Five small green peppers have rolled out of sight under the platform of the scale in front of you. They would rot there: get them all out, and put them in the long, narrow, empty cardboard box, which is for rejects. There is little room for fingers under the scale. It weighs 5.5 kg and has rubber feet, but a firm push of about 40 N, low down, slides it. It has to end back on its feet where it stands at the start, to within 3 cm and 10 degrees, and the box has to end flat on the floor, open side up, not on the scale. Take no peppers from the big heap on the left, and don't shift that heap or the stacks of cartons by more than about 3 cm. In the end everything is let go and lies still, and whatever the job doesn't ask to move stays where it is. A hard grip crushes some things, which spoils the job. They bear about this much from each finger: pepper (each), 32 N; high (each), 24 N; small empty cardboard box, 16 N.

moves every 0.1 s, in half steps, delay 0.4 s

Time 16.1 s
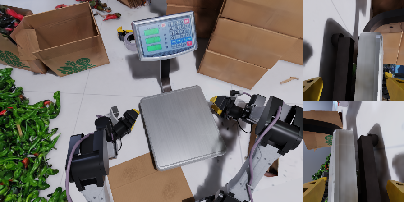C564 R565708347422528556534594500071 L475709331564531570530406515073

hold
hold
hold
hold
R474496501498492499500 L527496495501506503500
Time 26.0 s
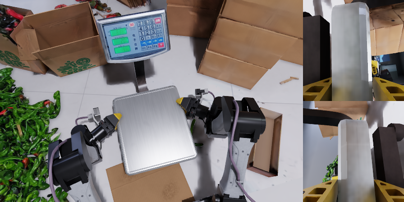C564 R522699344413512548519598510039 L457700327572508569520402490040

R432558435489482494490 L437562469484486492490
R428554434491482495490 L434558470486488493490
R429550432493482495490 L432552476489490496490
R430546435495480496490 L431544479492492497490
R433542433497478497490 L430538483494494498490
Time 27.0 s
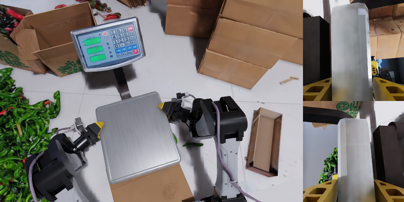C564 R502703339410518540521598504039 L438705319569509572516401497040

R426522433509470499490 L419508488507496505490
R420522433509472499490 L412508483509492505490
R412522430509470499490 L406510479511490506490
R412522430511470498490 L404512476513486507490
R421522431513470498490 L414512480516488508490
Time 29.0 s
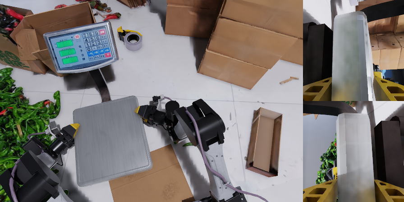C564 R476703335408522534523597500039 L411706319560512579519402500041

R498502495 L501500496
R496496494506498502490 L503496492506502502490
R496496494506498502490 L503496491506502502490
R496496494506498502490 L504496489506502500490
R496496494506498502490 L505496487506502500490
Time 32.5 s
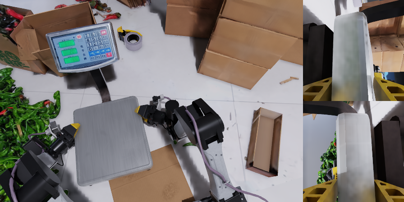C564 R476705336408522532523597497039 L411707319558515580521402504041

R516586491490512488490 L527590461478496477490
R517584493490512488490 L527590461476496477490
R517580495490512488490 L527590459477496475490
R517576495488514487490 L527588459476496472490
R516572497488514487490 L527588459474496472490
R516570497488514487490 L527588459475496470490
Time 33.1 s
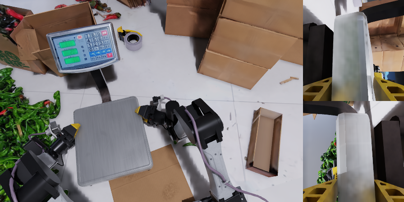C564 R476705335408521532522598498039 L411707319559515580522402503041

R518570498488514487490 L527586459475496470490
R518570498488514487490 L527586459475496470490
R518570498486514486490 L527588459475496470490
R518570498486514486490 L527588459475496470490
R518568498488514487490 L527588459475496470490
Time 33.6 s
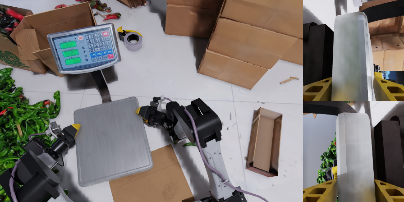C564 R476706335407520532521598499039 L411707318559516580523403502041

R515568499488514487490 L527588459475496470490
R516568497488514487490 L527588459475496470490
R517568500488514487490 L527588459475496470490
R517568500488514487490 L527588459475496470490
R516560497489512490490 L530588458476496472490
R515552495490510492490 L533586456477498475490
R515550493492508493490 L538586452478500473490
R516548491492508493490 L545586452480502474490
R515548488491506495490 L545586450480502474490
R515550488489506494490 L551586448480502472490
R515552486490506492490 L556586446481504470490
R516552485488506492490 L558586444480504467490
R518552485488506492490 L563586444481506465490
R518552485488506492490 L561586443481506465490
R516552485488506492490 L561586443480506467490
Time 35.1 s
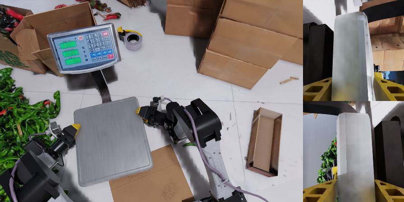C564 R476706335407520532521598500039 L411707318559516579523403503041

R516552485488506492490 L561586443480506467490
R516552485488506492490 L561584443482506468490
R516552485488506492490 L561586443482506468490
R514550484488504492490 L561586443482506468490
R514548484488504492490 L561584443482506468490
R514548484488504492490 L561584443482506468490
R512542485491504495490 L559582447482506468490
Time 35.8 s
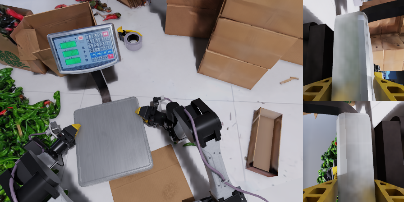C564 R476706335407519532520598500039 L411707318559516579523403503041

R509536486493504495490 L557582448482506468490
R507534487493502495490 L557580448482506468490
R506528489496502494490 L555578452481506470490
R505522493498502495490 L554578456481504470490
R504520495499502497490 L552576457480504472490
R504520495 L552576457480504472490
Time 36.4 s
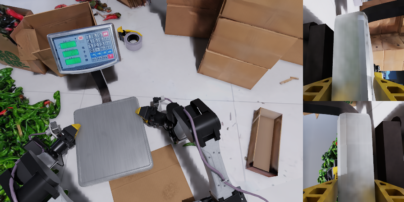C564 R476706335407518533520598501039 L411707318559516579523403503041

R503518497 L551576459482504474490
R503518497499504496490 L550576461482504474490
R503516499 L550576463482504474490
R504516499 L550576463482504474490
R504516499 L550576463482504474490
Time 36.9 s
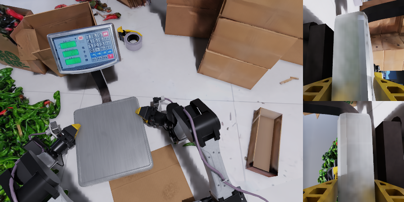C564 R476706335407518533519598501038 L411707318559516579523403503041

R504516499 L550576463482504474490
R504516499 L550576463482504474490
R504516499 L550576463482504474490
R504516499 L550576463482504474490
R504514499 L550576463482504474490
R503514499 L550576463482504474490
R503514497 L550576463482504474490
R503514499 L550576463482504474490
R503514499 L550576463482504474490
R501508498503502499490 L548578462481504476490
R498502499506502500490 L546580461480502478490
L546580461480502478490
R496498501 L548580460480502478490
R494494500506500500490 L549582458481502476490
R494494500506500500490 L552582457479504475490
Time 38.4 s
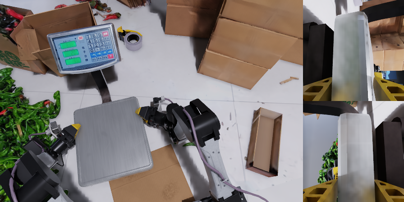C564 R476706335407517534519598502038 L411707318559516579523403503041

R494494500506500500490 L555584454480504474490
R494494500506498500490 L555582454480504474490
R494494500 L557582453480504472490
R493494502 L557582453480504472490
R493494502 L557584453480504472490
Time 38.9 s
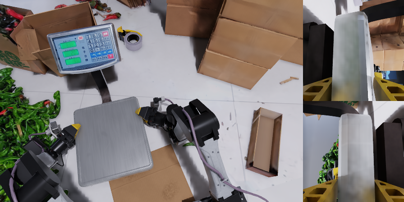C564 R476706335408516535518598503038 L411707318559516579523403503041

R493494502 L557582453480504472490
R493494502 L557584453480504472490
R493494502506498500490 L557584453480504472490
R493494502 L557582453480504472490
R493494502 L555582454480504472490
R494494500 L555582454480504472490
R490478503514498503490 L531582462481498487490
R488462504521498507490 L506584472480490501490
R491462507519498507515 L508584473480492501490
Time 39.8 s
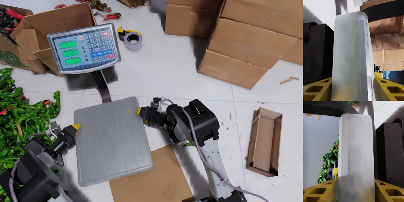C564 R476706335408516535518598503038 L411707318559516579523403503042

R494464511518498504515 L510584472481492500490
R505466517515498501525 L506582470481492500514
R513472522498502499513 L505582468481490500512
R531474532490506499510 L500576466481490500522
R545466541488508498505 L512576455472492473512
R551452546491510497500 L529582455466494458510
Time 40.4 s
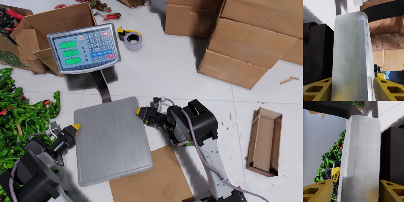C564 R476705335408513537519597513054 L411707318559516579523403503042

R553450547491510495500 L535578462467496454505
R544452537490506492500 L538562465470500453500
R535456527489504490500 L542554466471502451500
R531446513500492489500 L539546469474502454500
R529434502510484491500 L538540471476504455500
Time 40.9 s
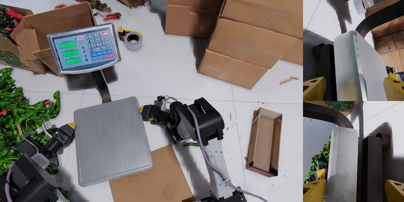C564 R482709339411524539530595509067 L405704319551523583546411496067

R534430493517476489500 L541552470473502452500
R535430485520470486500 L541568470471502451500
R536428481524466485500 L541582468468500446500
R535426485529464485500 L541588468468498446500
R534422493533462486500 L541588470467498444500
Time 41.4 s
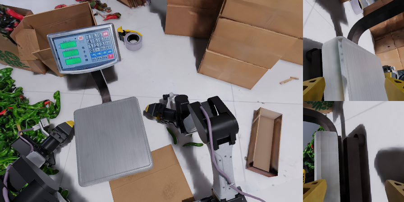C564 R492712338416544533548588505068 L405697319552524582551414492068

R533420503536462488500 L544590467466498441500
R533420508539464486500 L541590468465498443500
R533426508537466486500 L536588470469498451500
R535432508536468483500 L530586475472496458500
R540440512535470481500 L522572480477496468500
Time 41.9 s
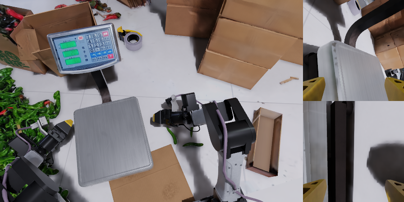C564 R500712328420559514560578519068 L405695319553523582551414491068

R543446511533472478500 L513548488482496479500
R545450512532474475500 L511528493488500485500
R545454510530476475493 L505514498494500494500
R546458508530476475493 L499504502
R547462506528478474500 L496496505
